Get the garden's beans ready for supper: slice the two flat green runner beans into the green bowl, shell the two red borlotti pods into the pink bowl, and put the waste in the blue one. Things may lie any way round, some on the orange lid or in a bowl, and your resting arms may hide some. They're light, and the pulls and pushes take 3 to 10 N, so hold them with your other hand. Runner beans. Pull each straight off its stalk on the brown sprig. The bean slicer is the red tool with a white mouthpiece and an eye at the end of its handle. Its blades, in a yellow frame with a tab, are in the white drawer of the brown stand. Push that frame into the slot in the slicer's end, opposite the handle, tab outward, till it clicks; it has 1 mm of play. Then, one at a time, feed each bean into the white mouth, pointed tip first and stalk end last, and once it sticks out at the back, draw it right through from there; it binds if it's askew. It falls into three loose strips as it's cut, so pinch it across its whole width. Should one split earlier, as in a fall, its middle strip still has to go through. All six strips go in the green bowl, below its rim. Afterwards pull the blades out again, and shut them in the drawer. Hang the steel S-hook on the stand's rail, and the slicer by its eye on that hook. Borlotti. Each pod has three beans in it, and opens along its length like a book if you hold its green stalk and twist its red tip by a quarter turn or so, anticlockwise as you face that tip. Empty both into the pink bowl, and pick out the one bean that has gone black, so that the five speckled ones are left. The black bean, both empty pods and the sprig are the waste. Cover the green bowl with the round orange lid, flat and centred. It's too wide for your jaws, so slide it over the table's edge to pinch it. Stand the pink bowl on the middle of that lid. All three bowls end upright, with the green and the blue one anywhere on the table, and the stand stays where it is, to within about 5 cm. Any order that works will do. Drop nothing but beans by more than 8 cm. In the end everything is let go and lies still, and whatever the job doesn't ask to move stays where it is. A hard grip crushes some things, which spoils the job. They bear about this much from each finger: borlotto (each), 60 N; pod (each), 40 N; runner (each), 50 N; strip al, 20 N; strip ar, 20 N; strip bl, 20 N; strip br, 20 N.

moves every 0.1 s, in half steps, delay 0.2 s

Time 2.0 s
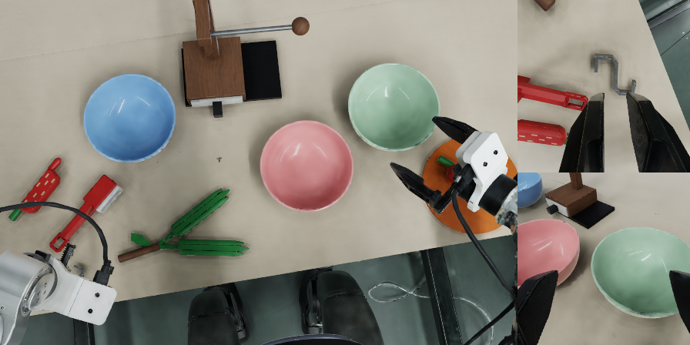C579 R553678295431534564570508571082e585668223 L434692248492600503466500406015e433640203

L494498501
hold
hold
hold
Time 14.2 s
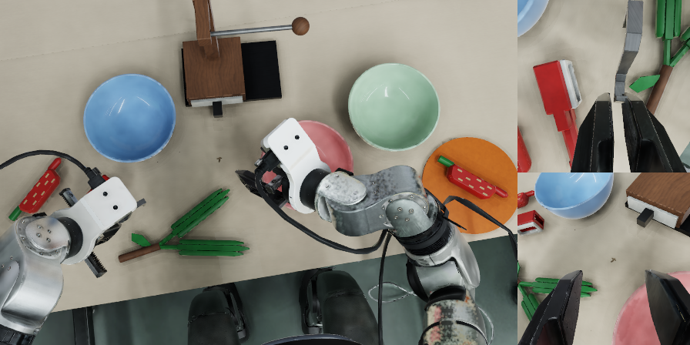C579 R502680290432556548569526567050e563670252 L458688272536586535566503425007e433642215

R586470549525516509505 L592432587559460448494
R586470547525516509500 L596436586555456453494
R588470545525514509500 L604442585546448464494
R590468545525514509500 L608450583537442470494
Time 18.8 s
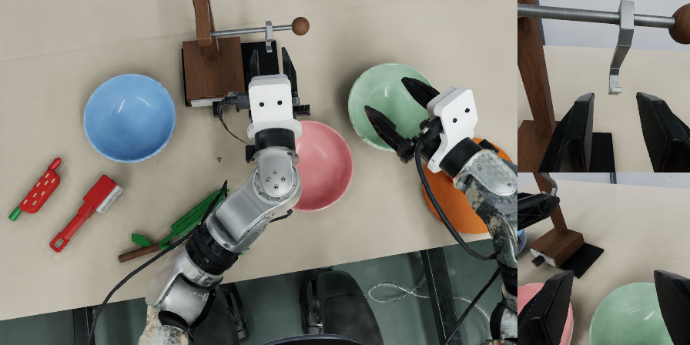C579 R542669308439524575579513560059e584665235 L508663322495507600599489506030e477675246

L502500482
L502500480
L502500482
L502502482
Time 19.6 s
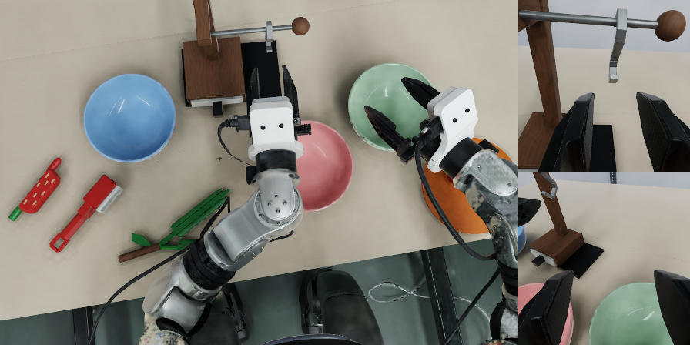C579 R542669308439524575579513560059e584665235 L508662316494506600599490506030e475677243

L500504498
L500504498
L500504500
hold
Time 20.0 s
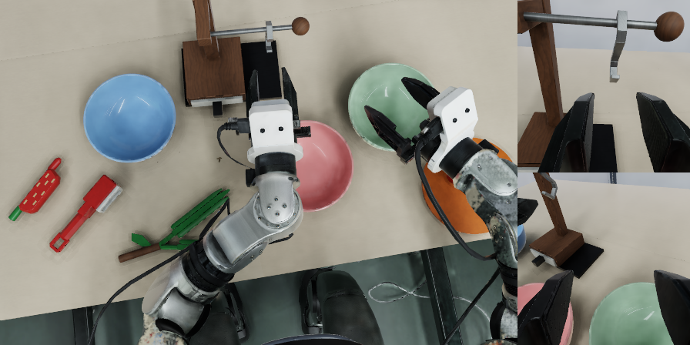C579 R542669308439524575579513560059e584665235 L508662316494507600599490506030e475677243

hold
hold
hold
hold
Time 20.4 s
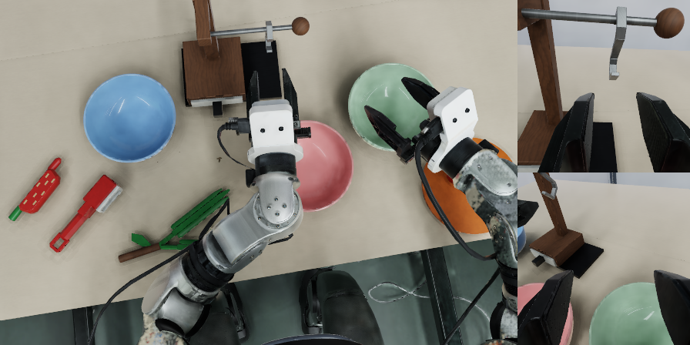C579 R542669308439524575579513560059e584665235 L508662316495507600599490506030e470677241

L465520464489526507500
L431540427479552514500
L412546399472570517500
L428534390471578511500
L426532392473576511500
L420532394475574512500
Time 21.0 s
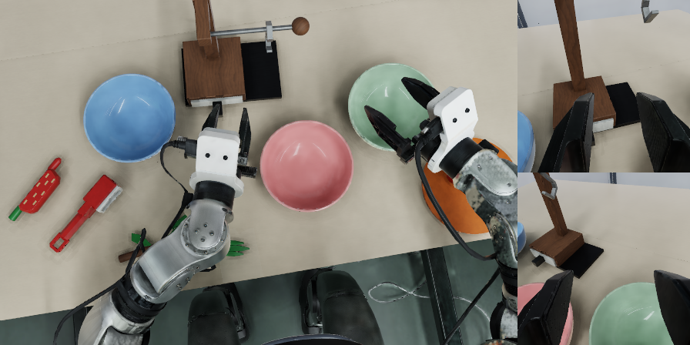C579 R542669308439524575579513560059e584665235 L492674301526526593596500473030e451673227

L415526401481572512500
L407524406486570515500
L400526412490568521500
L394532409491568525500
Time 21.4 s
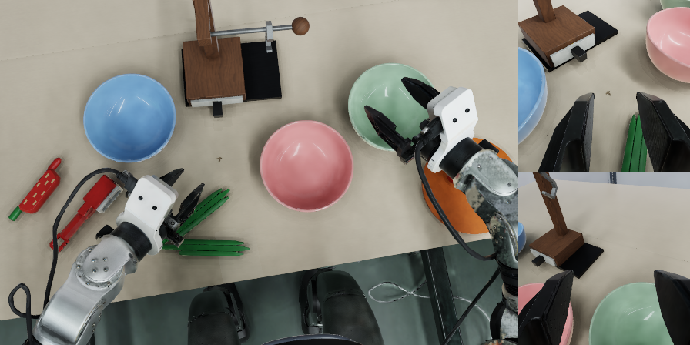C579 R542669308439524575579513560059e584665235 L479684279560546565575495434030e436658209

L391542405491568527500
L387552398487568529500
L422538432490544523500
L459522464493520513500
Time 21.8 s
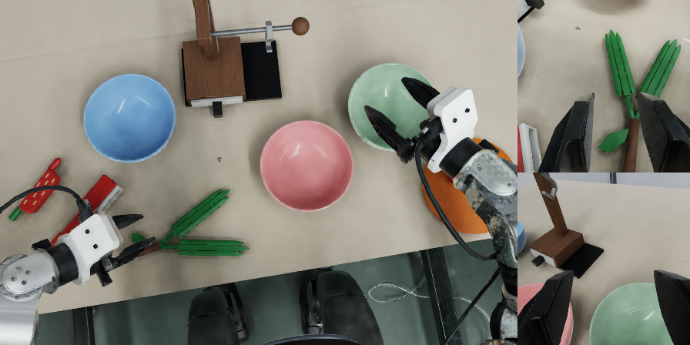C579 R542669308439524575579513560059e584665235 L462691262575558533542498409030e434653204

L485506486498504504500
L490500497
L490500499
L490500499
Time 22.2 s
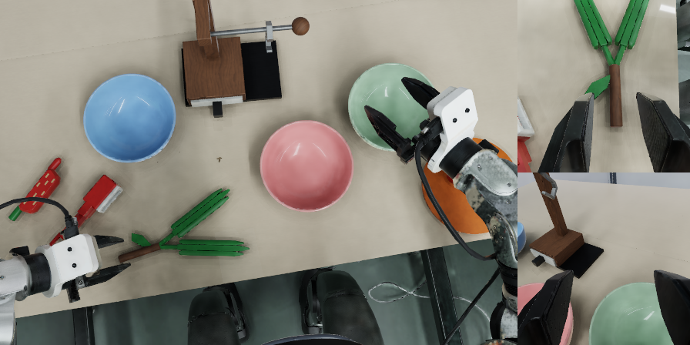C579 R542669308439524575579513560059e584665235 L457693257575562524533497406030e434653205

L492500499
L496498502
hold
hold
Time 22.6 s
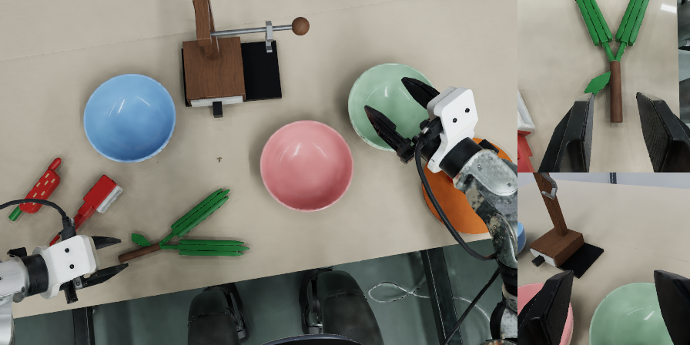C579 R542669308439524575579513560059e584665235 L456694257574562525534497406030e434653205

hold
L504516500
L512530503
L518544504
L520548502
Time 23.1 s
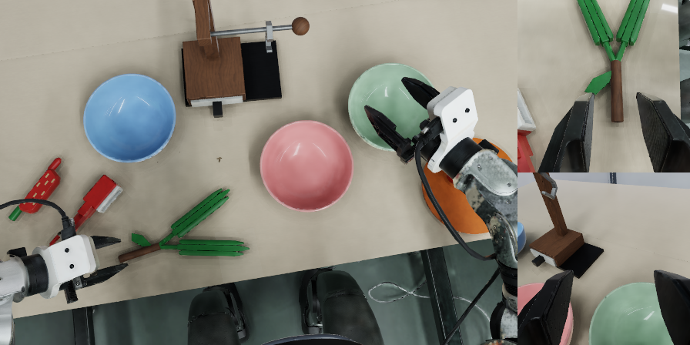C579 R542669308439525575579513560059e584665235 L457695257574563525534498406030e435655205

L514540499
L512530499
L506518499
L506508499
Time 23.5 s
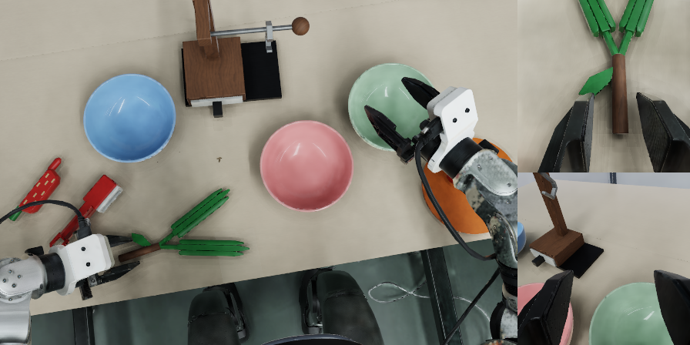C579 R542669308439525575579513560059e584665235 L459702258574563525534497406030e436658206

L504504500500502500470e498494504
L504502500500502500470
L504502498498502498484
L504502498498500498491
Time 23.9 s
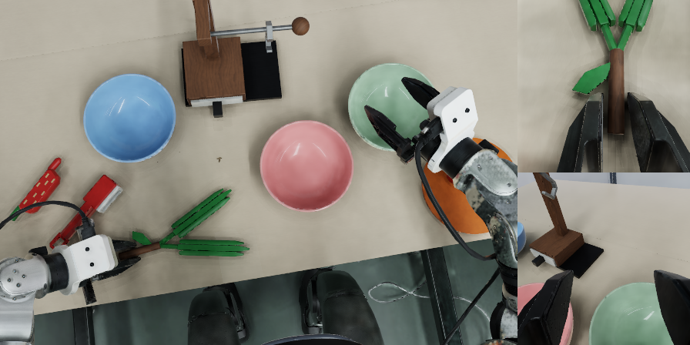C579 R542669308439525575579513560059e584665235 L459703258573563524533498406010e436659206

L504502498498500498491
L504502498500500498491
L502472498
L502442498
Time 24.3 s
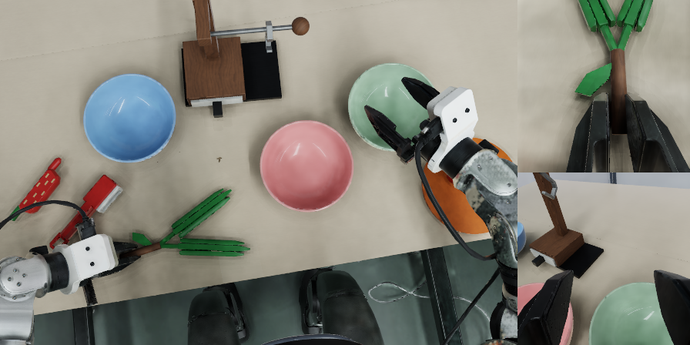C579 R542669308439525575579513560059e584665235 L460703258574563524533498406010e435657206

L502414504
L503402512
L505430513
L505460513506500499491
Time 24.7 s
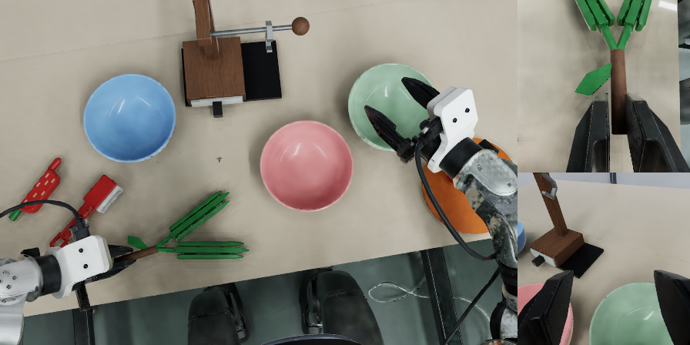C579 R542669308439525575579513560059e584665235 L459693256573564523533495406010e434651205

L503482510
L499490506
L497490506
L498492504
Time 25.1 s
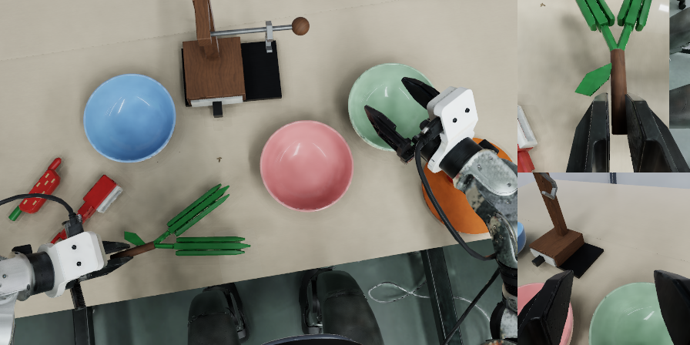C579 R542669308439525575579513560059e584665235 L460689257574563524533496406010e433647204

L498494504
L500496502
hold
hold
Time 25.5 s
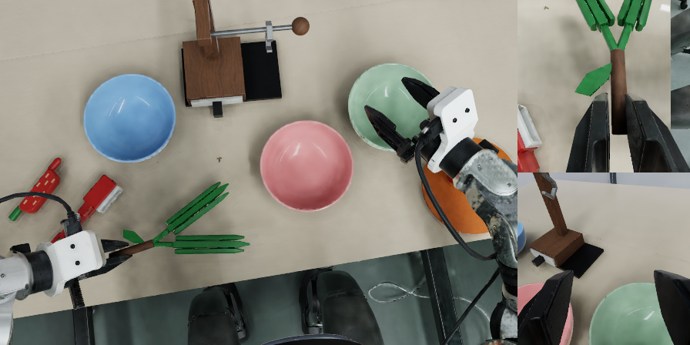C579 R542669308439525575579513560059e584665235 L460688258574563524533497406010e433647204

hold
hold
R481504470500474484492 L532492523517492490491
R462508442501450468492 L562482546532484479491
R448512420502432458487 L589478557537484475491
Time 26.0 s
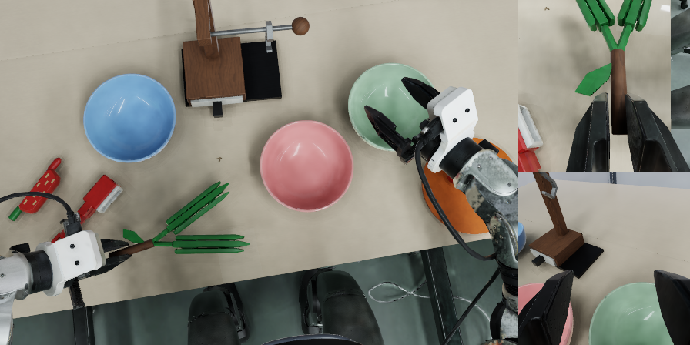C579 R541668307437526573577512562056e585663235 L461688259574562527534499406010e433649204

R440514416500428458491 L595480556530486479491
R442512416500428458495 L602488546511496487491
R444514414500428458500 L605498539497502494491
R448518412500428460500 L605504533484508498491
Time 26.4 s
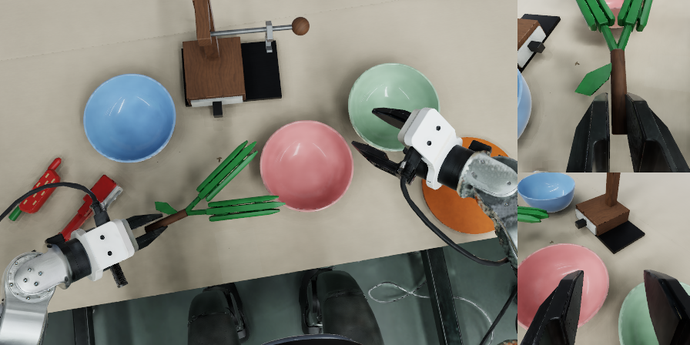C579 R533670294421544543546494589043e588655237 L477683270578544545543513411010e434654207

R450520413500426460500 L608512527478508500491
R470516443499452472500 L569516511480506500491
R489514473497478486500 L533522495486502503491
R501512492496498496500 L505518492492500501491
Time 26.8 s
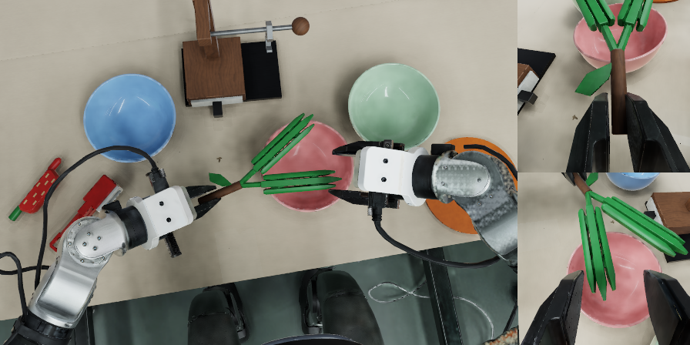C579 R524671280422561511503487599043e588649243 L494681277581545538539508408010e435658217

L506504497
L504502498
L504502498
L504500498
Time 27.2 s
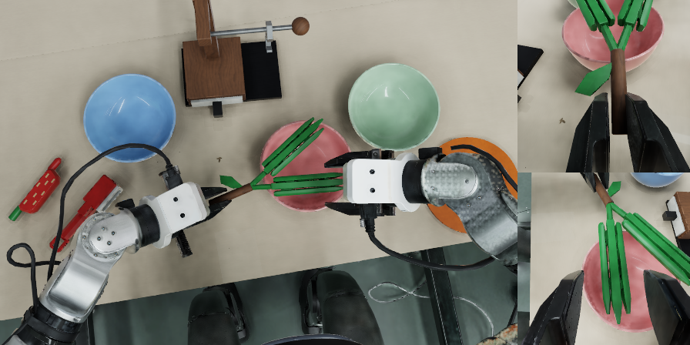C579 R524672279423563509502488599043e588648244 L494683276580547537539505408010e436659219

hold
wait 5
R493518505502496498500 L500500502500500502505
R487536509502492496500
R479548512505488494500
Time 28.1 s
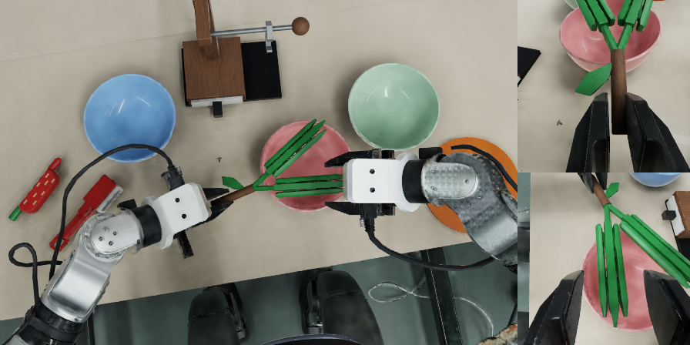C579 R524673279423563509502488599043e587649244 L495683276580547537539505408010e436659220

R479550512507488493500
R483540508507490495500
R487530505504494496500
R493512505
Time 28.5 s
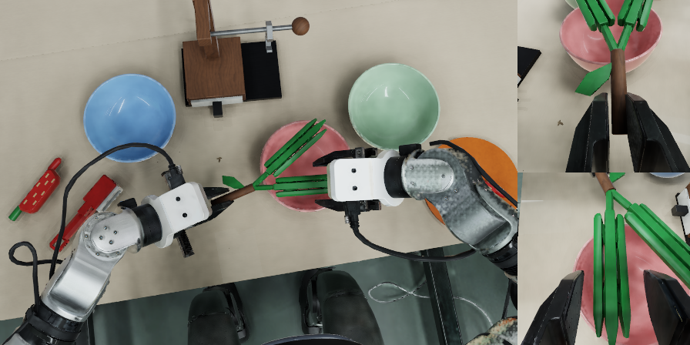C579 R521681281425566506496486599043e585652247 L495683276580547536539505408011e436659220

R494502503
R496496502502498502495
R494496499502498502495
R494496499502498502490
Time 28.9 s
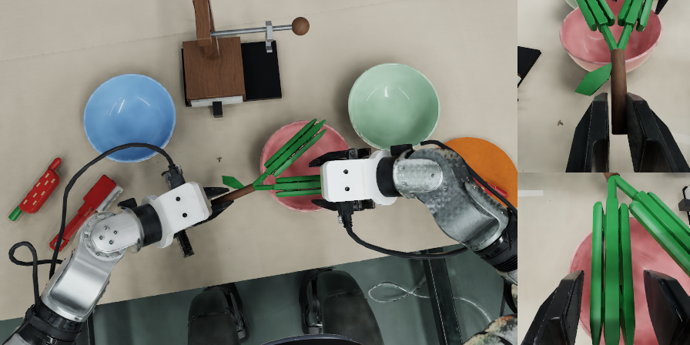C579 R521684282426567506495486599041e584653247 L495683276580547536539505408011e436659220

R496496500502498502490
R496496500502498500490
R498496500502498500490
R498498500500500500490
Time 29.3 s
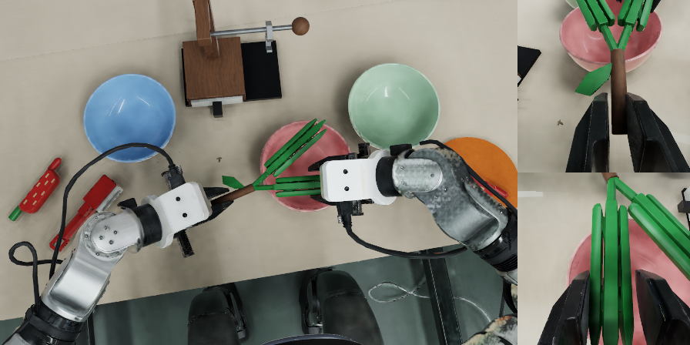C579 R520683282425566506495485599028e584653247 L495683276580547536539505408011e436659220

R498500498500500500490
R500500500500500500490
R500500500500500500495
R500500500500500500495
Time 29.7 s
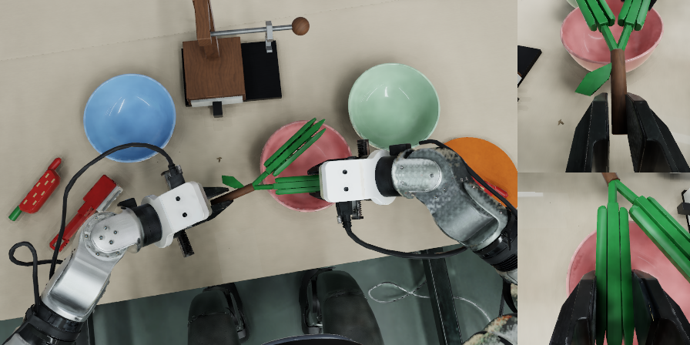C579 R520683282425566506494485599022e584653247 L494683276580548537539505408011e436659220

R512500501500500500495 L494500497
R524500502500500500505 L488500497
R532500503 L482498498
R535502510 L478498504
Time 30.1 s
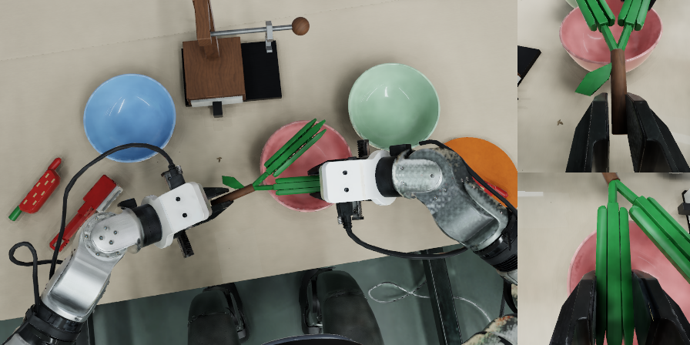C579 R520683281425566504492484598022e584653247 L495683275581547535538504408011e436659220

R537504512498506496500 L473504505
R535506514499508494500 L473510507497492506500
R539508516499510492500 L469514507497492506500
R543512516497512490500 L467516509495492508500
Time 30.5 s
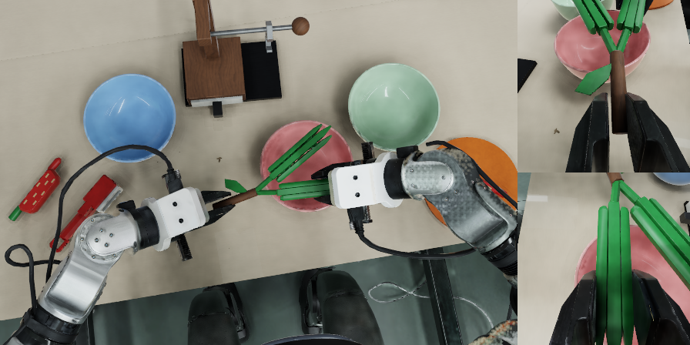C579 R521682280422562502489483598023e586653245 L495680274584543534535506406011e436659219

R546512519497512490500 L463516508495490510500
R547512517499512490500 L465514509495490510500
R541510516499512490500 L467514509495490510500
R535510515499512490500 L471516509495490510500
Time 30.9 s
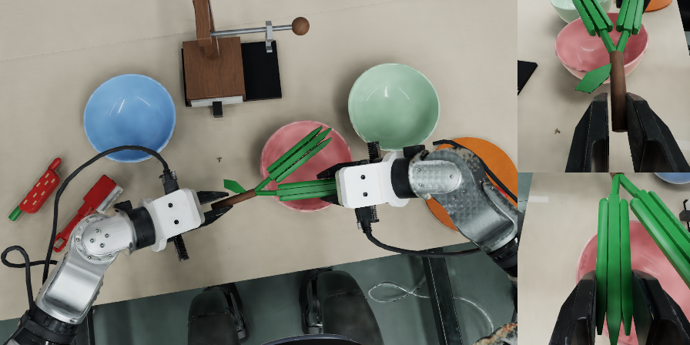C579 R524682280421562502489483598023e586652244 L494680274584542533534506406011e436659218

R529510515497512492500 L473516509495490510500
R529510515497510492500 L475516510495490508500
R527510513497510492500 L475514508495490508500
R525508513499510492500 L477514508495492508500
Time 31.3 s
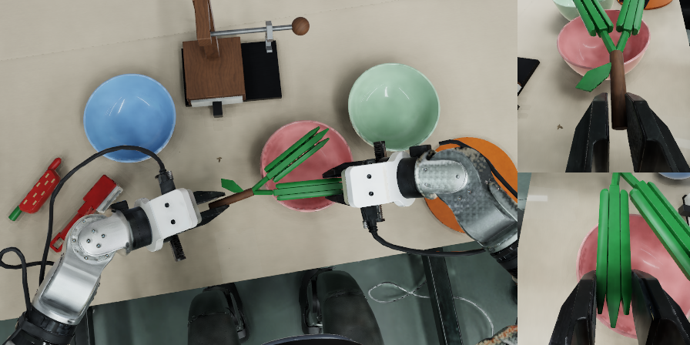C579 R525682280422563503490483598023e587652243 L493680274584543534535506406011e436658218

R523508512499510492500 L477514508495492508500
R523508512499510492500 L479514508495492508500
R521508512499508492500 L479514508495492508500
R521508512499508492500 L481512506495492508500
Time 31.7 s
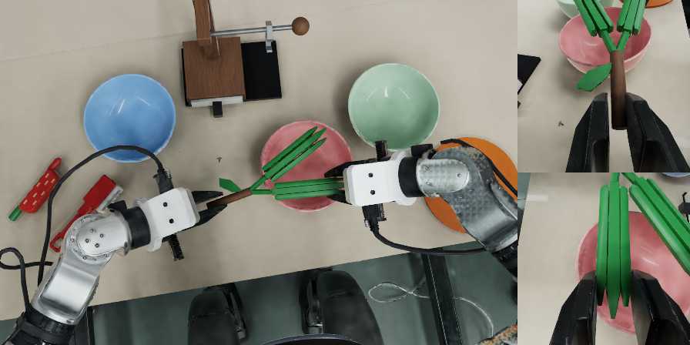C579 R526682281422563503490484598022e587651243 L492680274584543534535506407011e435658218

R512504505 L492504503
hold
hold
hold
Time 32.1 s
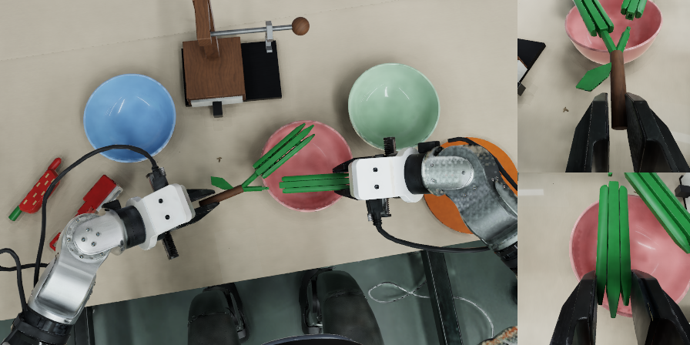C579 R529684282425566506494485599022e588651242 L490682275580547536539505408011e435658217

hold
R543508472493488505500
R584516444487474511500
R601540436483474510500
R586556442483476506500
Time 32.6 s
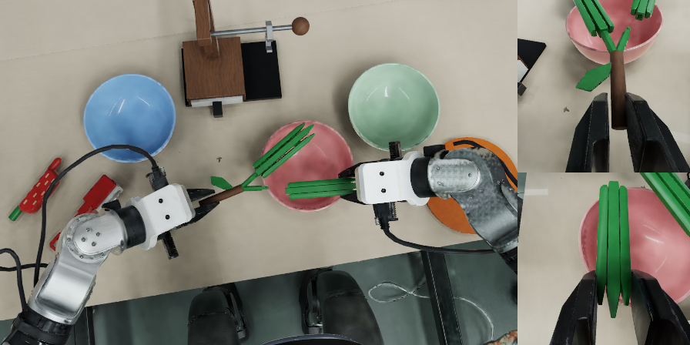C579 R537687277425566498490491599022e589651239 L490682275580547536539505408011e435658217

R560574462486486501500
R539580474488490497500
R518566482492496497500
R509550489
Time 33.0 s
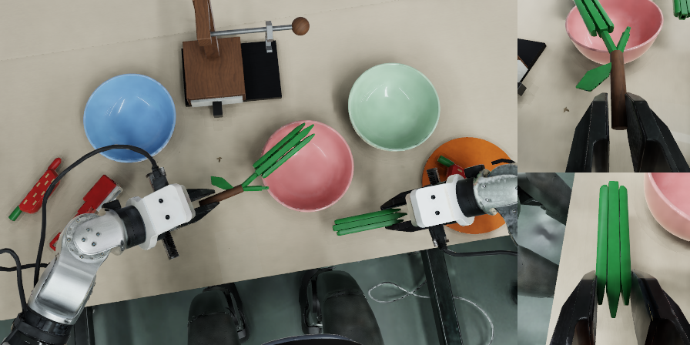C579 R548698270424563485480499598022e590654234 L490682275580547536539505408011e435658217

R501526494498498500518
R496514496498498500518
R498506496498498500512
R497506494
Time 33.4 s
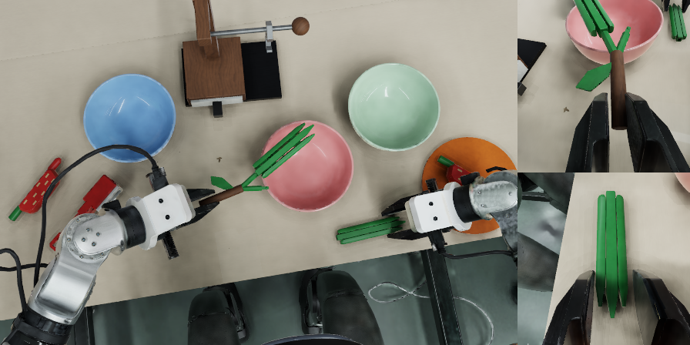C579 R550703269425564484479500598038e589657234 L490682275580547536539505408011e435658217

R497506494
R497506494
R499506494
R499506494
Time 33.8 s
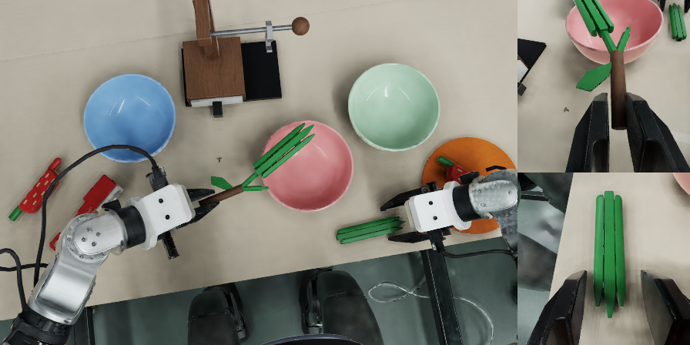C579 R550703269425564484479500598039e589657234 L490682275580547536539505408011e435658217

R499504494
R499504494
R501504494
R501504494
R501504494
R501504494
R501504494
R499504494
R501504494
R501504494
R501504494
R501504494
R501504494
R501504494
R506478497 L519494494498512500500
R514450497 L539486490494524499500
R495418506500496496500 L554488481490534497500
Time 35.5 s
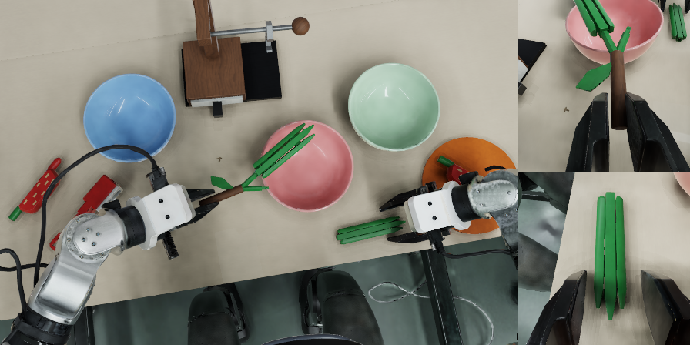C579 R550703269425564483479501598039e589656235 L490682276581547536538505408011e436658219

R470396517509492495500 L555498475486536497500
R438390520509490489500 L549506473486534495500
R417388522512490485500 L547510473487532493500
R409390523512494483500e480450558 L547512473489532489500
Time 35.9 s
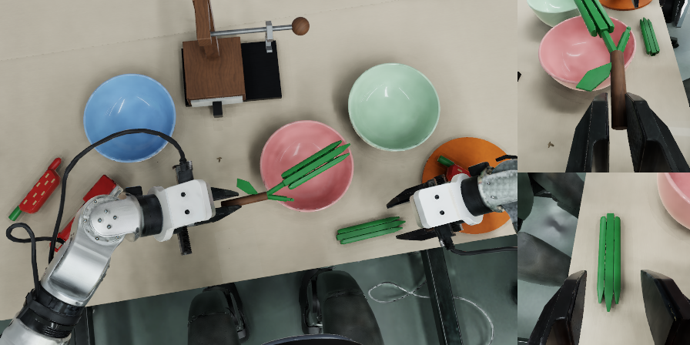C579 R548688271430569481475501597039e590647237 L499678272587546516518501402011e438659226

R416398520510498481500e469456569 L547512473491534487500
R451440509501502486500 L530508483495522491500
R482480498495504493500 L513506491496512498500
R501502494494502499500 L504502496
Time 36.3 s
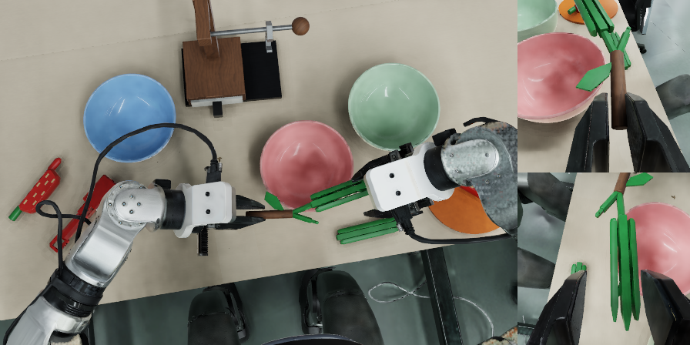C579 R532670276438577486471494595039e588640245 L506680268591540498500495400011e441662230

R498496498 L504500496
R498492502 L504500496
R496492502 L504500496
R498492502 L504500498
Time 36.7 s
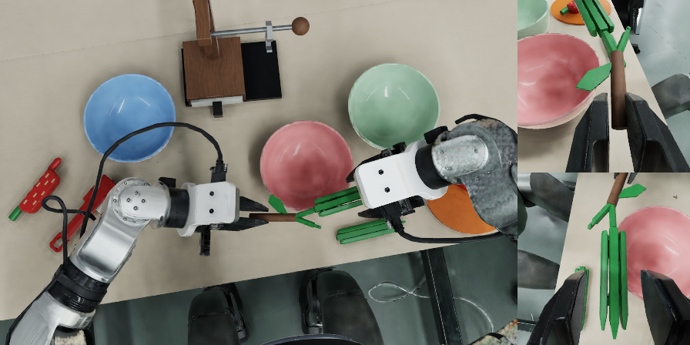C579 R533671275438577484472498596039e587640247 L506680268591541497499494400011e442663231

R498494502
R498494504
R500496502
hold
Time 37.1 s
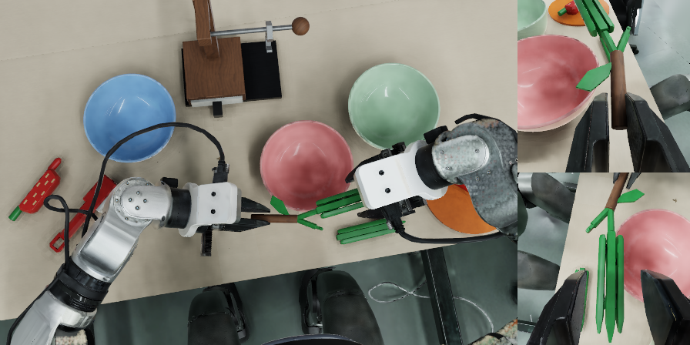C579 R533670275438577484471497596039e587640247 L507680268591541496498494400011e442663232

hold
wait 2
R498520500498502498500
R496540502496502496500
R492556501495500493500
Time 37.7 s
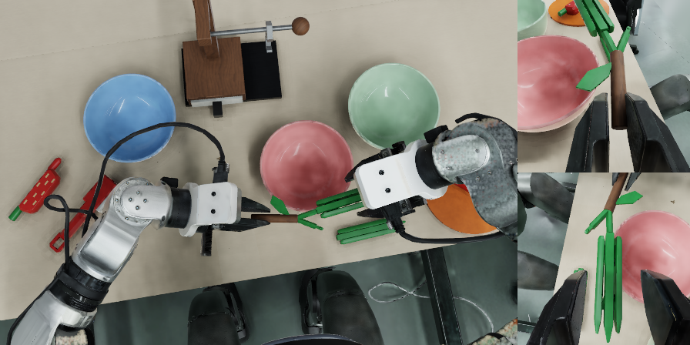C579 R532670275438577484471496596039e586640248 L507680268591540496498494400011e442663232

R492560499495498491500
R494548499497500494500
R498538500
R500522500
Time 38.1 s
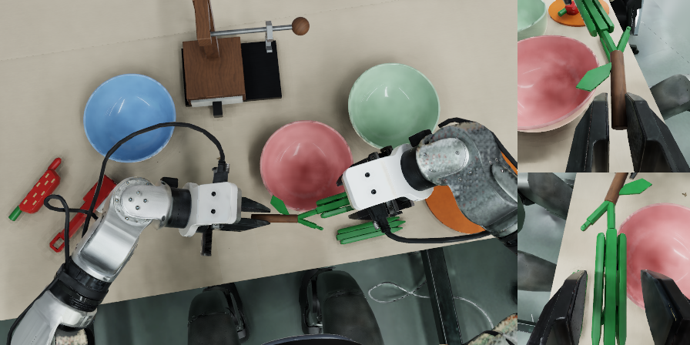C579 R531678275440578482471500596039e585643249 L507680268591540496498494400011e442663232

R500512498e500494500
R500506498500498498495e500492500
R500504498500498500495
R498504498500498500490
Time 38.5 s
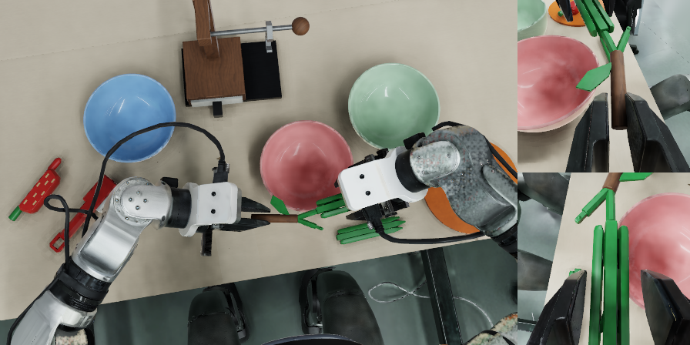C579 R531681275441579482471500596038e585644249 L507680268591540496498494400011e442663232

R498502498500500500490
R498504498498500500490
R500502500498500500490
R500502500500500500490
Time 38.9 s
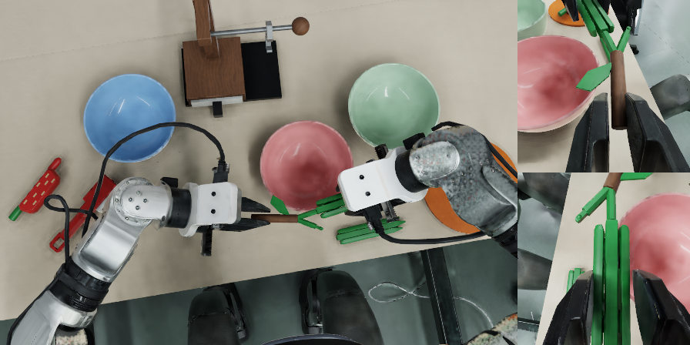C579 R531681275441579482471500596025e585643249 L507680268591541496498494400011e442663232

R500500500500500500490
R500500500500500500495
R500500500500500500495
R512500503500500500495 L494498497
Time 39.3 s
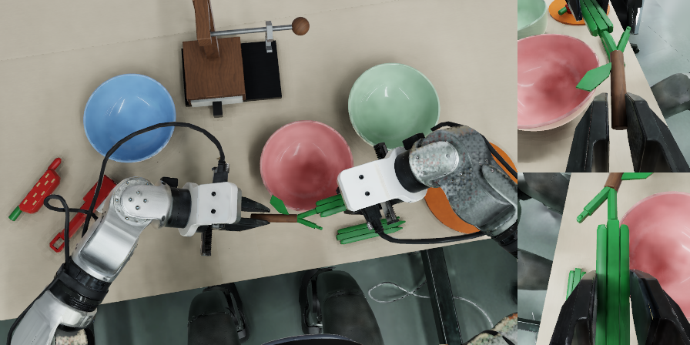C579 R531681275441579482471500596022e585643249 L507680268591541496498494400011e442663232

R521502506500500500505 L486498495
R529502511 L482498494
R535502514 L479500494
R529500513 L484498496
